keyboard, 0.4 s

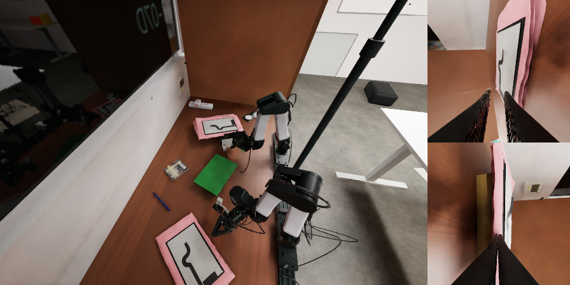R 78 757 778, -58 26 78, -7 -96 27, 1. L 5 761 202, -79 31 -53, 25 95 19, 20. Camera 835, 0 73 69, 100 0 0

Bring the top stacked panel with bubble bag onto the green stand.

R> d2 f1 s4 x1 L> a1 w1
